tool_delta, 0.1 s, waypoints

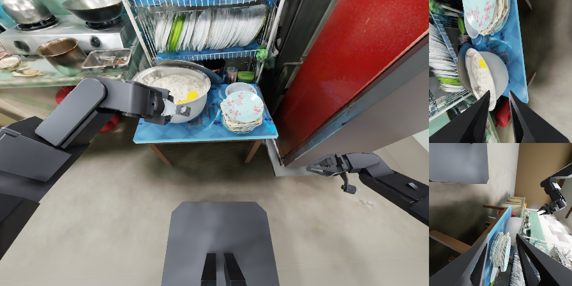R 396 508 176, -93 36 1, -36 -93 -1, 47. L -157 335 329, 14 79 60, -19 61 -77, 33. Base. Camera 654, 0 87 50, 100 0 0

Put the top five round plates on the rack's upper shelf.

R500501500500500500501 L500500500500500500500 B505501500
